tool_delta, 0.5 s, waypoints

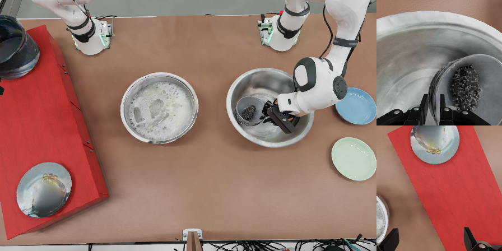R -553 540 283, -2 100 -2, -100 -2 -1, 88. L 333 935 354, -37 93 6, -68 -31 66, 20. Camera 1046, -1 95 33, 100 1 0

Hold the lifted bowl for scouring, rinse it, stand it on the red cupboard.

L506500499499495511499
